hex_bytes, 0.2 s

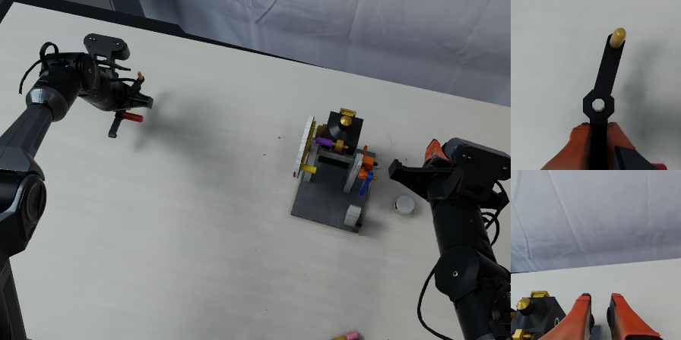R 266 629 325, 10 38 92, 95 22 -20, 14. L -264 830 540, 10 93 34, 97 -2 -25, 12. Camera 895, 0 91 42, 100 0 0

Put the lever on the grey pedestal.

800800800800800800E066DB8297F87DA7ED894FFF
